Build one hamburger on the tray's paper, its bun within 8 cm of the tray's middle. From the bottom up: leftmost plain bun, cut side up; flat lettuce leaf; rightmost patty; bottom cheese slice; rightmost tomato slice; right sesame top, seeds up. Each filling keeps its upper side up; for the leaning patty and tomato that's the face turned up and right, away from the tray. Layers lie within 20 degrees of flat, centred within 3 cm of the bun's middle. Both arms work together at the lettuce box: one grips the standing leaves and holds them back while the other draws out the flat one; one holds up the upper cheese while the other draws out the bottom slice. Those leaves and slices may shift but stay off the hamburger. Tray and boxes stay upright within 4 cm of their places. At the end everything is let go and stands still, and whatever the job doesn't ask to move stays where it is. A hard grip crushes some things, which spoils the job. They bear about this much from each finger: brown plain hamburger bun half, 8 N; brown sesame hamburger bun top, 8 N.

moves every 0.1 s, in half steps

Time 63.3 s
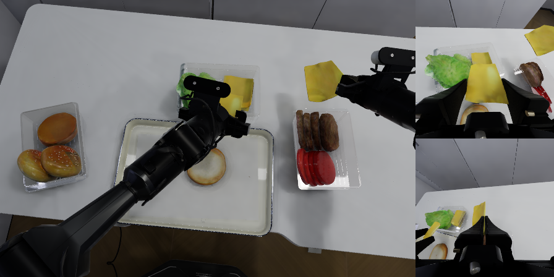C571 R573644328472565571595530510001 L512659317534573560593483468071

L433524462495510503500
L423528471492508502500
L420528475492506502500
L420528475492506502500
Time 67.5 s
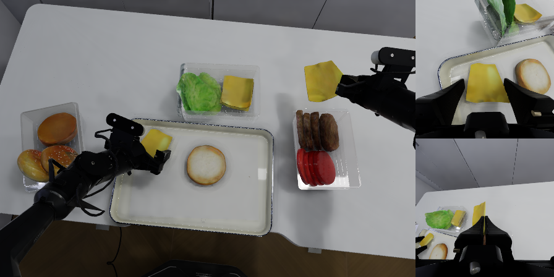C571 R573644328472565571595530510001 L469683303538579548589483457083

L497468496502500500500
L495436493504500497500
L500412492506500499500
L505402497510498498500
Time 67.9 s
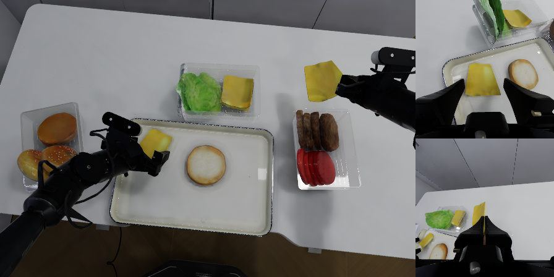C571 R573644328472565571595530510001 L469678301539579547588482457083

L533420510510494498500
L557438521510494498500
L568454523510494498500
L573462528510494498500
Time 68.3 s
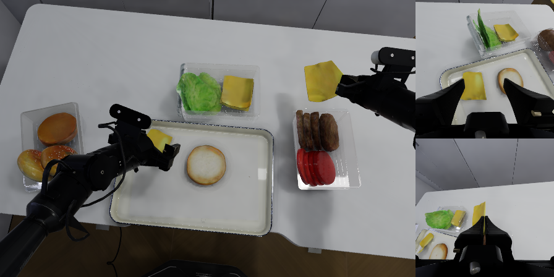C571 R573644328472565571595530510001 L476668302538578550589483458083

L578468531510492498500
L582466535512492498500
L585464538514492497500
L586464540514492497500
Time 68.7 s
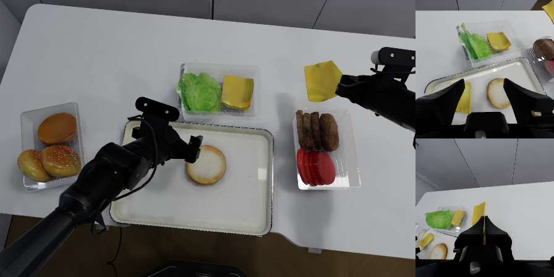C571 R573644328472565571595530510001 L490664306535577554591486462083

L585464538512492498500
L582470543508492498500
L577474548506490501500
L573476549504490501500
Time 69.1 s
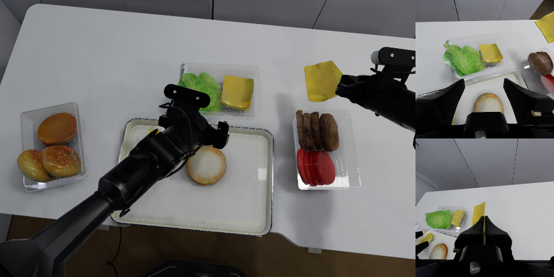C571 R573644328472565571595530510001 L501662312532575558593487466083

L568480554504488501500
L567482560503486504500
L564482563503486504500
L558492566501488504505
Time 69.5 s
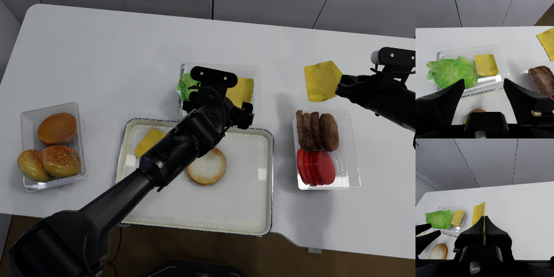C571 R573644328472565571595530510001 L514661323524576560596490474084

L548500568501490504505
L539504562498492502500
L522510551
L510514541498498500500
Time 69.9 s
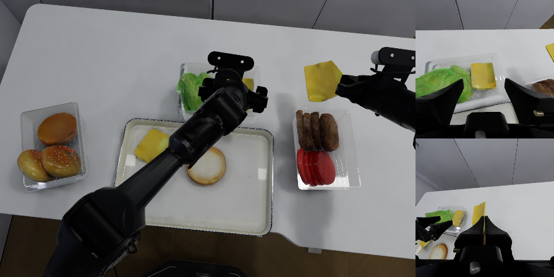C571 R573644328472565571595530510001 L519664332519578560597493478088

L505514534
L498508533500500498500
L499504527
L501498524502502498500
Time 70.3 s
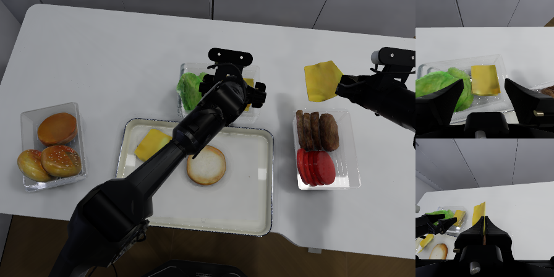C571 R573644328472565571595530510001 L519668336518579558597493479088

L500496522
L502496520
L500496520502502498500
L502496518
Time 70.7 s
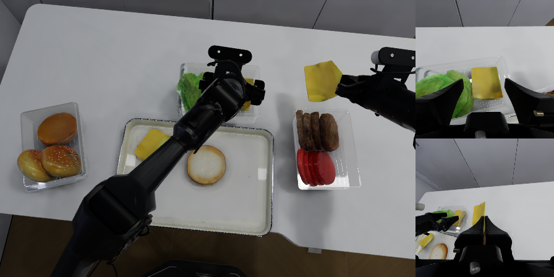C571 R573644328472565571595530510001 L519670339519580557597493479088

L501492514
L502488510
L502486508
L502484508
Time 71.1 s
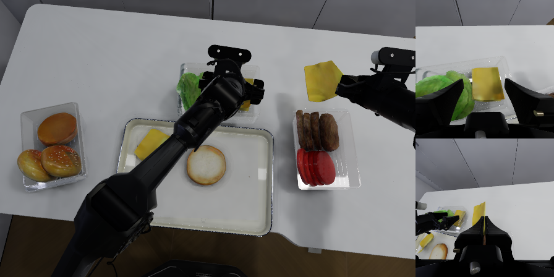C571 R573644328472565571595530510001 L519671339518580557597493478088

L502484508
L501486506
L503490504
L503492504
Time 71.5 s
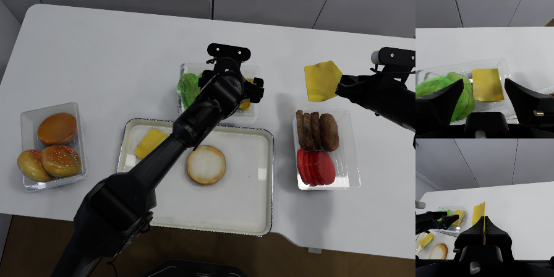C571 R573644328472565571595530510001 L519670340519580557597492478088

L502492502
L502496502
hold
hold
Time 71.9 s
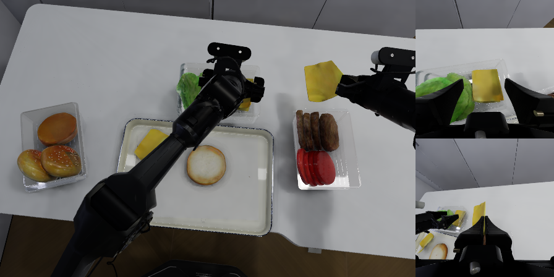C571 R573644328472565571595530510001 L519670340520579558597492478088

L504508501
L508520500
L510528500498500500495
L512536498498500500495
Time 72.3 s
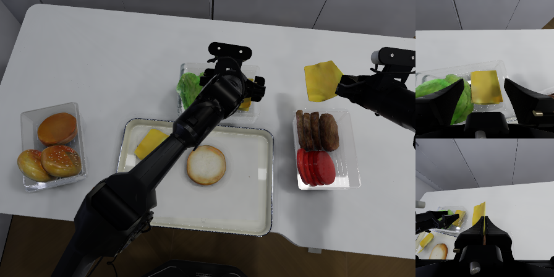C571 R573644328472565571595530510001 L520670341521578558597491477085

L509536496
L507532496
L505530497
L503528495
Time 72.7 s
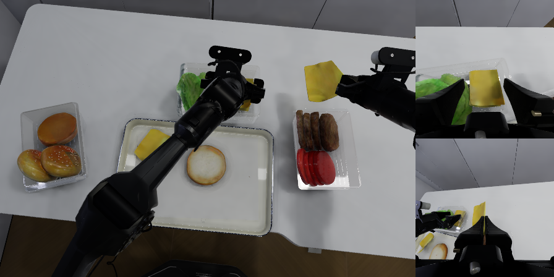C571 R573644328472565571595530510001 L521674341521578558597490478084

L503530495
L501530496
L501528496
L501522496
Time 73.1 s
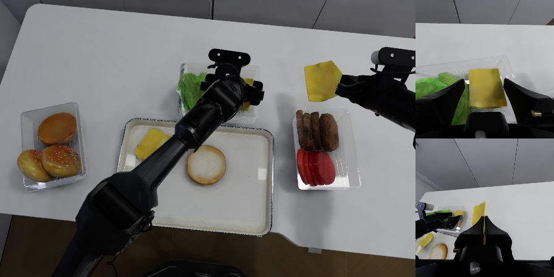C571 R573644328472565571595530510001 L520676341521579558597490478084

L503516495
L503514495
L501514496
L503512495
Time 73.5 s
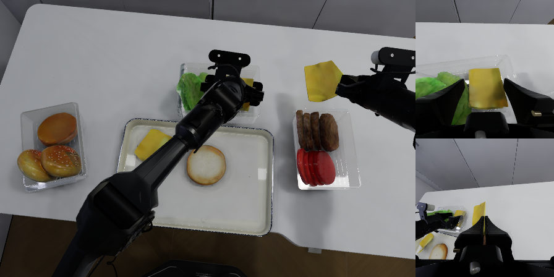C571 R573644328472565571595530510001 L520677341520579558597491478084

L503510495
L502506498
hold
hold
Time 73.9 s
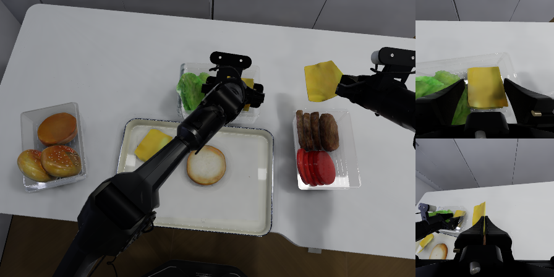C571 R573644328472565571595530510001 L521678341520579558597491478084

hold
L498502500
L496504501
L496502501500500500495
L496498501500500500495
L498496502
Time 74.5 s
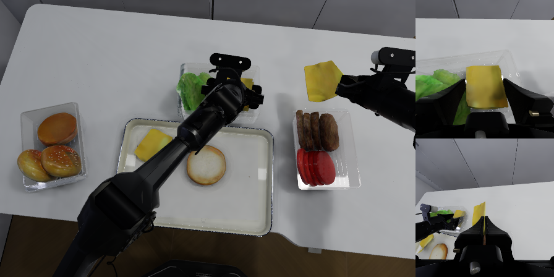C571 R573644328472565571595530510001 L521679340520579557597492478079

L498494502
L498494502
L498494502
L500494500500500500495
L500494500500500500495
L500494500
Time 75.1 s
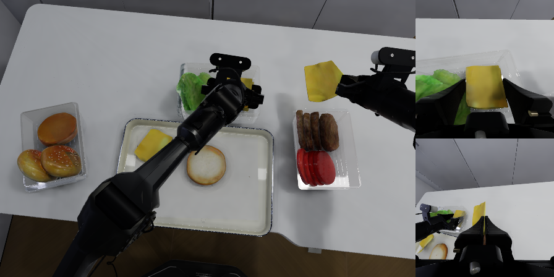C571 R573644328472565571595530510001 L521679340520579557597492478077

L500496500
hold
L502498500500500500495
L500500500500500500507
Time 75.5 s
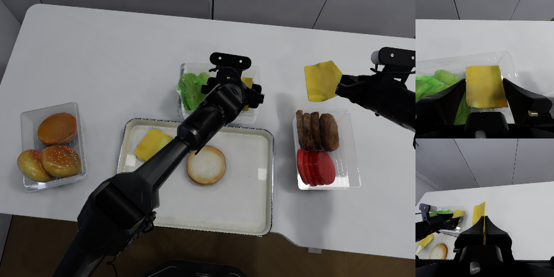C571 R573644328472565571595530510001 L521679340520579558597492478077

hold
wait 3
L500492498
L499484496
L497470496
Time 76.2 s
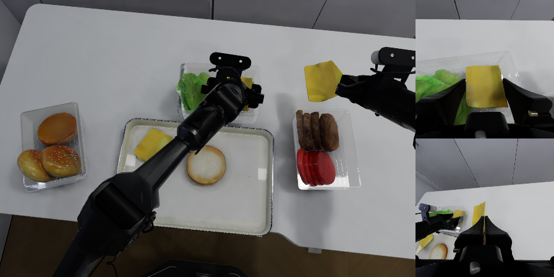C571 R573644328472565571595530510001 L520678340519580557597492478077

L497456496504500497500
L499440496505500495500
L499430496507500495500
L496420493509500494500
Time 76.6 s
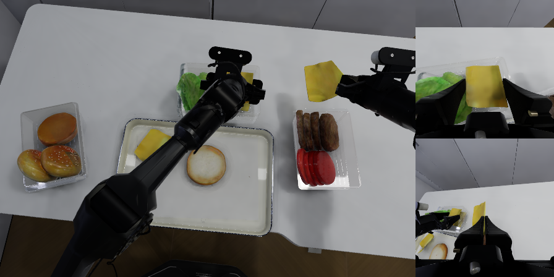C571 R573644328472565571595530510001 L520672340520578559597491478077

L494410491509500492500
L497430495507500495500
L497462495
L499484496
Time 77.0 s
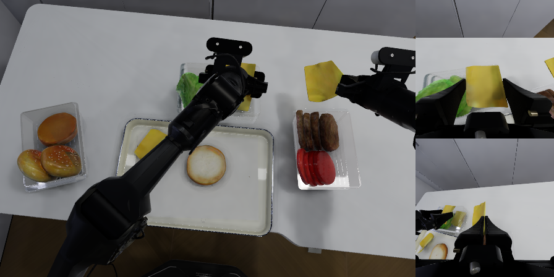C571 R573644328472565571595530510001 L520662340522575562597489478077

L498492498
L498492498
L498492498
L500492498
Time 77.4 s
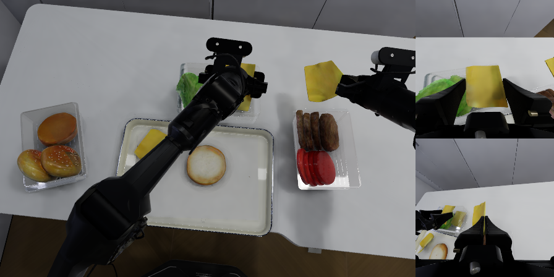C571 R573644328472565571595530510001 L520661339522575562597489478077

L500492500
hold
hold
hold
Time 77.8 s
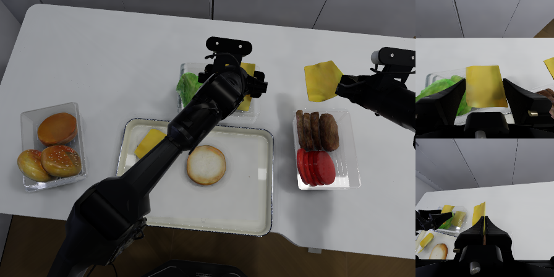C571 R573644328472565571595530510001 L520661339522575562597490478077

hold
L500500469502508500500
L500502439502516500500
L502500420504522499500
L509498414508526498500
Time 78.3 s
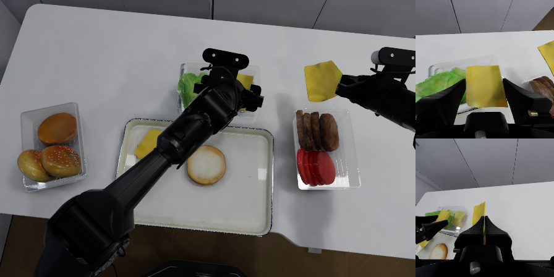C571 R573644328472565571595530510001 L518661330526576560595490471077

L511498412508526498500
L509500413508526498500
L505506415506522501500
L504512416502520502500
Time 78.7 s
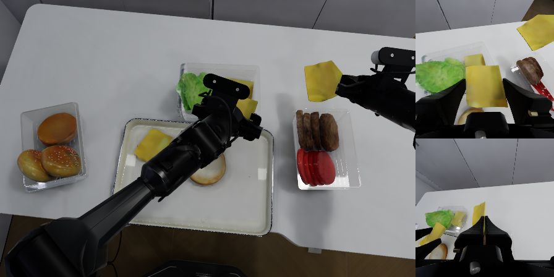C571 R573644328472565571595530510001 L518660317533574558591490460077

L502518416500518502500
L500524416498516502500
L500528416498514502500
L500532416496512503500
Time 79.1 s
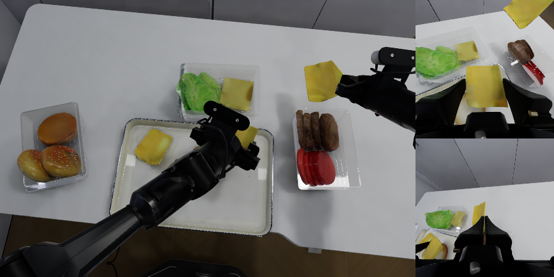C571 R573644328472565571595530510001 L518663301537576553587492451077

L500532416496512503500
L500532416495512503500
L497532415495510503500
L498540419494508501500
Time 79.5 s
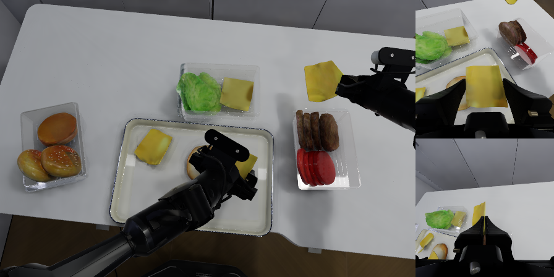C571 R573644328472565571595530510001 L517668287539578549584493446077

L497546423496508501500
L496548431496508501500
L499534455
L500534469
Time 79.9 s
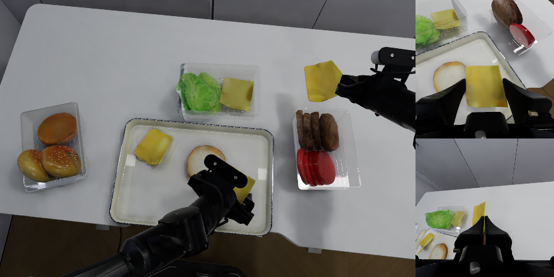C571 R573644328472565571595530510001 L516674277539580546582493443077

L501536475
L499540476
L500540478
L500538482
